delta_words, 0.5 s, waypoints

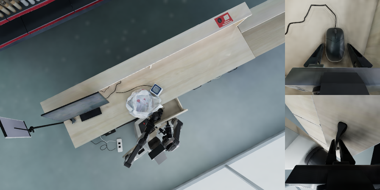R 286 1633 -156, -2 50 87, -23 -84 49, 10. L 189 1660 -61, 50 74 45, 67 -1 -74, 66. Camera 1548, 0 100 9, 100 0 0

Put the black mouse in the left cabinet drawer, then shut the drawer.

R close 10 L left 18 up 96 near 29 tipaway 5 ccw 2 tipright 4 close 6
